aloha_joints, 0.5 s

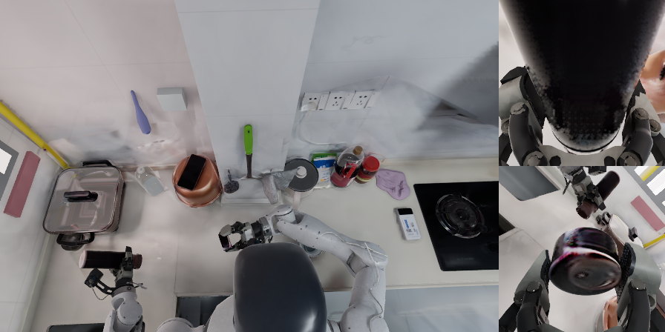R joints -28 -61 13 -91 -86 -33 -38, 307 130 262, -31 95 -1, 73 24 64, 68. L joints 153 -55 -127 -126 -12 8 12, 288 531 180, 88 32 -35, 47 -59 66, 79. Camera 76 33 1307, 46 -1 -89, -4 -100 -1
[2.668, -0.959, -2.209, -2.198, -0.216, 0.140, 0.207, 0.66, -0.484, -1.056, 0.226, -1.582, -1.499, -0.576, -0.669, 0.56]

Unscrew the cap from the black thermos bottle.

[2.603, -0.968, -2.177, -2.040, -0.027, 0.169, 0.337, 0.33, -0.470, -1.078, 0.216, -1.561, -1.509, -0.587, -0.704, 0.22]
